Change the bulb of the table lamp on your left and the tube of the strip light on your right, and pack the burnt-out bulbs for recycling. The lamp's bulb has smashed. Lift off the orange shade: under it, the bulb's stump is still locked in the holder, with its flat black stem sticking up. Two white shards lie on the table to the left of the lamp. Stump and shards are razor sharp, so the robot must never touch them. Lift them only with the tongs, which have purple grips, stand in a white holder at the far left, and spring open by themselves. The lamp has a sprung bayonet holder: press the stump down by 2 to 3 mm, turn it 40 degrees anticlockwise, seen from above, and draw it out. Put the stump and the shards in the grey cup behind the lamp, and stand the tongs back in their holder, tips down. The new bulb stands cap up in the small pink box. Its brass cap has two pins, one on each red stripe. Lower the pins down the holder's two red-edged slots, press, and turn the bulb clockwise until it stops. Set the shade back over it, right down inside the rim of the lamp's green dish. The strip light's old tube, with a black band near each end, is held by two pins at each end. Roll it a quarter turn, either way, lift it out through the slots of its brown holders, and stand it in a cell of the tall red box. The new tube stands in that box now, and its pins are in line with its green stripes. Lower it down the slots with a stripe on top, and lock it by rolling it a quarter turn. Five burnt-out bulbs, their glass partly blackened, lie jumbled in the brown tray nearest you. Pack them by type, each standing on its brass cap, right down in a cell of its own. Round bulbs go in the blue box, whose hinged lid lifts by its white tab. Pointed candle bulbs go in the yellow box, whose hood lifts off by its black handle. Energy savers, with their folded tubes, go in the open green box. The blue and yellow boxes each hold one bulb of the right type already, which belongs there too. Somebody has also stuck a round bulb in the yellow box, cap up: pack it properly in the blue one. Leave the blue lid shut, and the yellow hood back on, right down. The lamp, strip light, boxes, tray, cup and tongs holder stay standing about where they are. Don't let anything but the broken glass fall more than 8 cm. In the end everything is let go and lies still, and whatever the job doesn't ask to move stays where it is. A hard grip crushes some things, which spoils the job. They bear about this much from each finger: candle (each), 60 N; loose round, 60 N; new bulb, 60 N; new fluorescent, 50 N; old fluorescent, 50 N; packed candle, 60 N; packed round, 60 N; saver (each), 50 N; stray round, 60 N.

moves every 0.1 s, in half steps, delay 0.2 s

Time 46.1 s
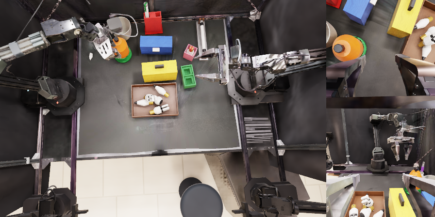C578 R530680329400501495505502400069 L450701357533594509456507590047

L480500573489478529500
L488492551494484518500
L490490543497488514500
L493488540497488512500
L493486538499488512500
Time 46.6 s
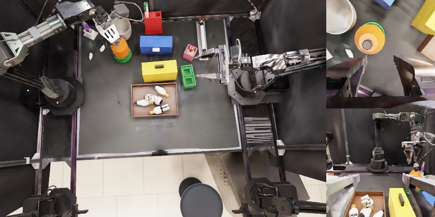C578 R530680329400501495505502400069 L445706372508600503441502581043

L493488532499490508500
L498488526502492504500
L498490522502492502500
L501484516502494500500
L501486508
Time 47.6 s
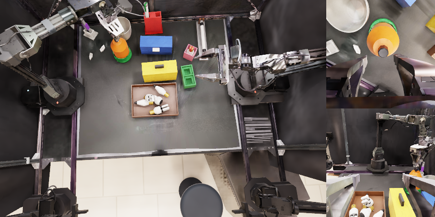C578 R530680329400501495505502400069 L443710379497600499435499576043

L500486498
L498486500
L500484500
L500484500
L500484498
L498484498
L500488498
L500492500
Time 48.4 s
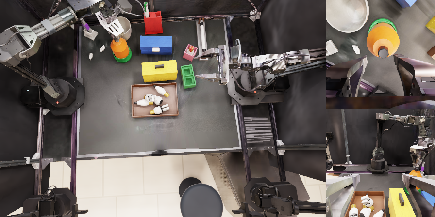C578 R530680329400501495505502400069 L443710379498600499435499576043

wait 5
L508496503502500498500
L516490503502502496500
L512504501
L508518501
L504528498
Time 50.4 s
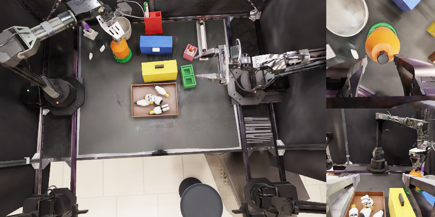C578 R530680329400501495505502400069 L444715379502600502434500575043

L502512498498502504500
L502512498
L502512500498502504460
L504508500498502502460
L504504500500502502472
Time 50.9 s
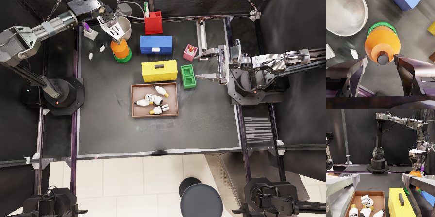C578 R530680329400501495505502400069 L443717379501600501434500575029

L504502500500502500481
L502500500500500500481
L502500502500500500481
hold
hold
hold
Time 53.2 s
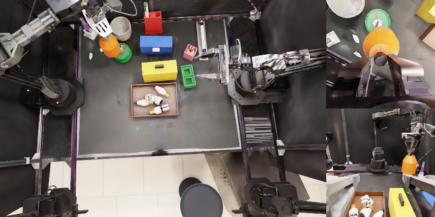C578 R530680329400501495505502400069 L435695367501600501440500580020

L458500448500506500490
L460510450500506500490
L455524444500508502490
L449530435500510500490
L455544440500510500490
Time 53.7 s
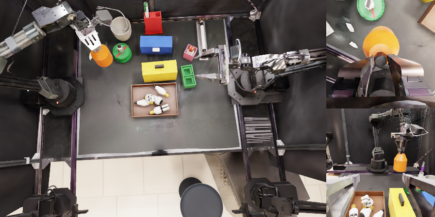C578 R530680329400501495505502400069 L427696355502600501446500584020

L460558448500508500490
L462568453500510502490
L473548468500506502490
L476552472500506502490
L474560472500506502490
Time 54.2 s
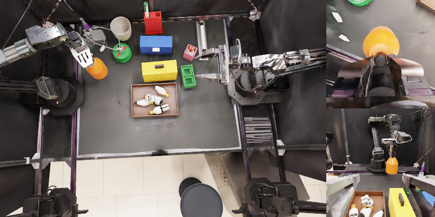C578 R530680329400501495505502400069 L419706344503600502453500588020

L475562470498506502490
L478556476500504502490
L482552480500504502490
L483546483
L487538489
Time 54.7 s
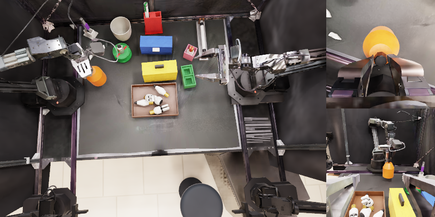C578 R530680329400501495505502400069 L416717338503600502457500591020

L491532493498500504490
L492528497497498506490
L492528497497498506490
L492528497497500506490
L490522497497500506490
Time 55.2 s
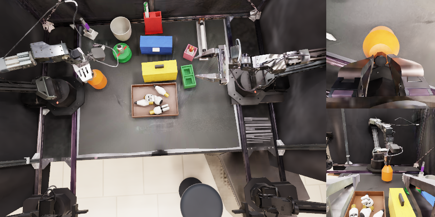C578 R530680329400501495505502400069 L415723337503600502458500591020

L492522497
L492522495
L492518495
L492514497
L492510497
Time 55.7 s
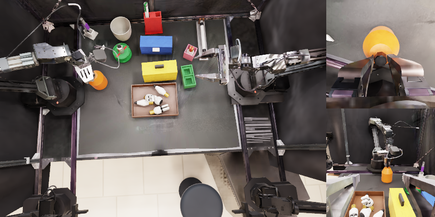C578 R530680329400501495505502400069 L415726337502600501458500591020

L490510497
L490510497
L490510497
L492506497
L496504498
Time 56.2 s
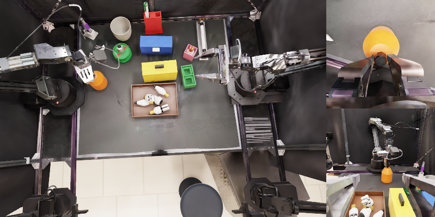C578 R530680329400501495505502400069 L414726337501600501458500591020

hold
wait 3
L500500500500500500523
L500500500500500500523
L500500500500500500518
hold
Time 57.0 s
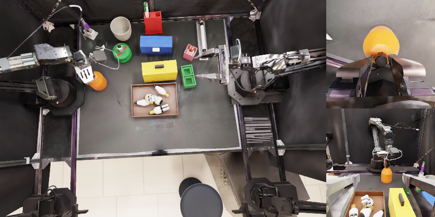C578 R530680329400501495505502400069 L414727337501600501459500591040

hold
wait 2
L500462500500498496500
L502424500501498492500
L489414511503492492500
L472428520503486494500
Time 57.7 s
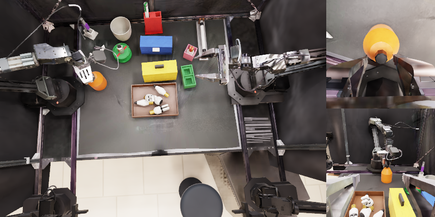C578 R530680329400501495505502400069 L413724337500600500458500591042

L464456545502480496500
L466472565502478498500
L472482570502478498500
L476488574502478498500
L479492579502480498500
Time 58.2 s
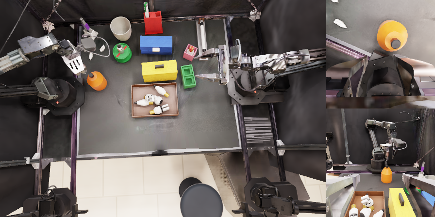C578 R530680329400501495505502400069 L406715345501600500447500585042

L480492587504478496500
L486492567504484496500
L486498567504484496505
L488506573504482498505
L483512585504478498500
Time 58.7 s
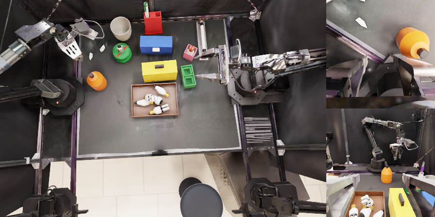C578 R530680329400501495505502400069 L401716359500600500436500577043

L488506565504484496500
L488510565504486496500
L492516574504484496500
L487524583504480498500
L490514565506484499500
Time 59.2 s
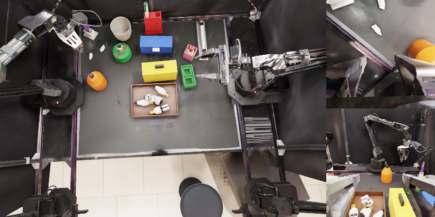C578 R530680329400501495505502400069 L397721372500600499426501568046

L492514566506484497500
L492520572506482497500
L487524581504478496500
L491512561504486498500
L491510555506486499500
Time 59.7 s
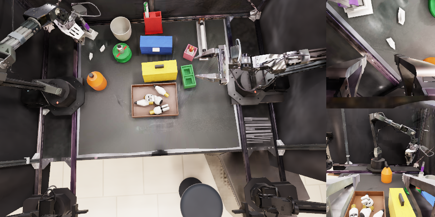C578 R530680329400501495505502400069 L394728386501600499418501558046

L493508556506486499500
L491508557506486499500
L492500545506490499500
L497498540506492499500
L499496538506494499500
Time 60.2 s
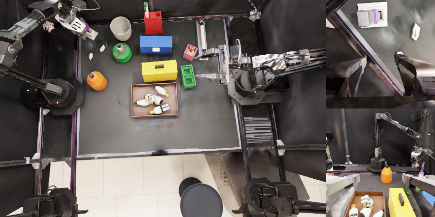C578 R530680329400501495505502400069 L392733394500600499414501550046

L501496536506494499500
L499492532508494497500
L500492528506496499500
L502494526506498499500
L504494526
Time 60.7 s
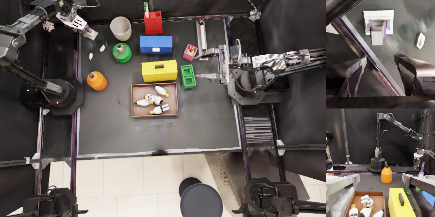C578 R530680329400501495505502400069 L392736398500600499412501548046

L504496526506498501500
L504492522
L503486516
L503482516506500499500
L503482514506500499500
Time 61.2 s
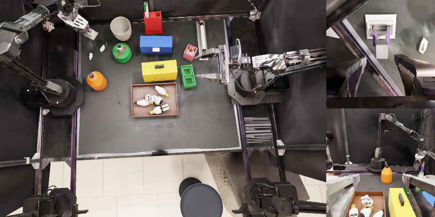C578 R530680329400501495505502400069 L393738400500600498412500547046

L503484514
L503484514506500499500
L501486510
L501490506
L502490504
L502492502
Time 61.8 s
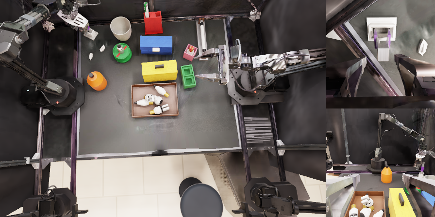C578 R530680329400501495505502400069 L393737401500600500412500547046

L500492502
hold
hold
hold
hold
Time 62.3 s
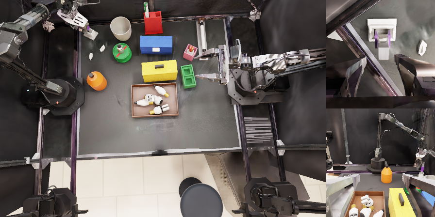C578 R530680329400501495505502400069 L393736402500600501412500547046

hold
L507506509
L515510517
L516514523
L516518521
L514520519
L509516511
L509516509
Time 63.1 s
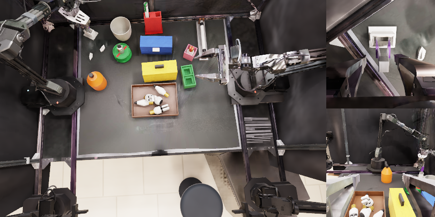C578 R530680329400501495505502400069 L395736406501600502412499547046

L509514511
L509514511
L511516511
L511516511
L507514507
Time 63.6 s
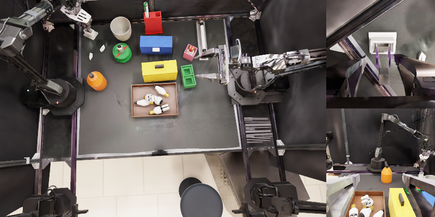C578 R530680329400501495505502400069 L396738409500600502412499547046

L506512503
L504510500
L504510500
L504510498498502500460
L504510498498502500460
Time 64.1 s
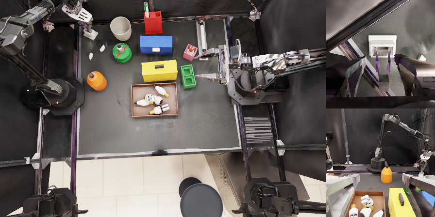C578 R530680329400501495505502400069 L397738410500600502412499547046

L502508498498502500468
L502506500498500500487
L500506498498500500492
L500504498498500500493
L500504498498500500493
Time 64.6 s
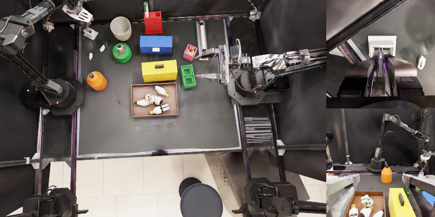C578 R530680329400501495505502400069 L397739410500600502412500547009

L500506496
L500504498
L500504496
L500504496
L500504498
L500504498
L500504498
L500504496
L500504496
L500504496
L500504496
L500504496
L500504496
L497494492504502504493
L495482488509502509493
L497472486515502511493
L499466488517500510493
L501462490519500510493
L499460490519500510493
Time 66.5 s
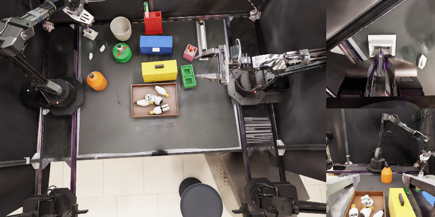C578 R530680329400501495505502400069 L398737408495600507412493548009

L500452496517500508493
L500446502516500505493
L498446500510498503493
L498442502506498499493
L508448495502498496493
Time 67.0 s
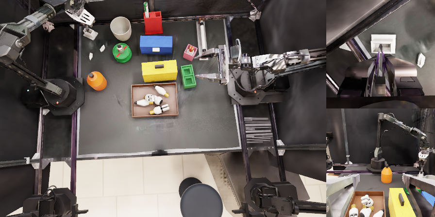C578 R530680329400501495505502400069 L399730407490598515413484547008

L517458485501498494493
L531472463497500492514
L543482445493502491500
L539490445491502493496
L539496441489502493500
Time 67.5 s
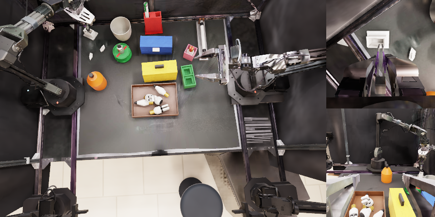C578 R530680329400501495505502400069 L404725402494599511413489548022

L535494445491500493504
L533492449493500493510
L521492466496500496505
L515496471496500496500
L512498473496498496500
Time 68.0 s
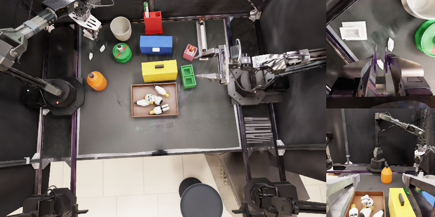C578 R530680329400501495505502400069 L412725392498600504413496550020

L512498475496498496500
L508498481
L503502490
L498506496
L498508500
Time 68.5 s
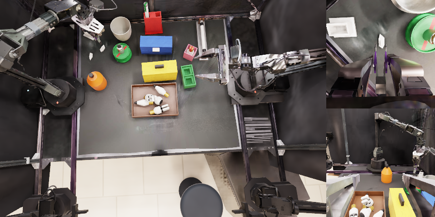C578 R530680329400501495505502400069 L416727388501600501413500550020

L498512500
L496516500498500502500
L496516498
L494510497
L494504497
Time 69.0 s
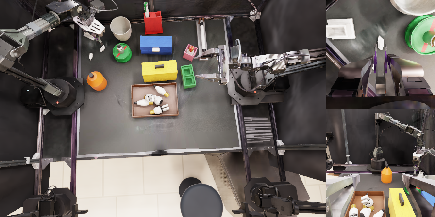C578 R530680329400501495505502400069 L416729388501600501413500550020

L494502497
L494502497
L494502497
L494502497
L496500500
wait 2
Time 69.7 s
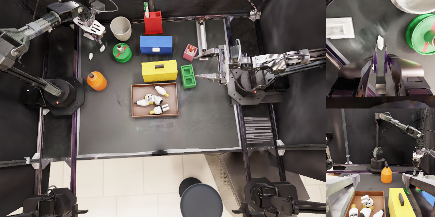C578 R530680329400501495505502400069 L416730388501600500413500550020

hold
L498510500
L498520498
L498520500
L498522500
L498524498
L498524498
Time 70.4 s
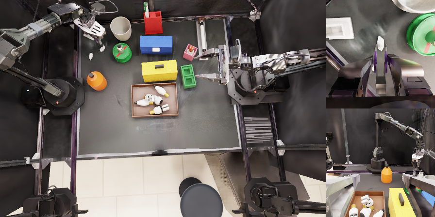C578 R530680329400501495505502400069 L416732388501600501413500550020

L498520500
L498518500
L498518500
L498520498
L498520500
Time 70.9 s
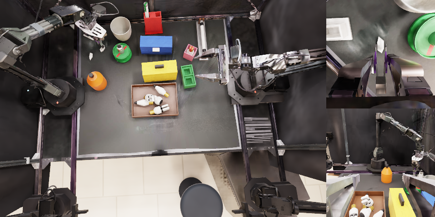C578 R530680329400501495505502400069 L416735388501600501413500550020

L498516500
L498510498
L496506498
L498506500
L498506500500500500480
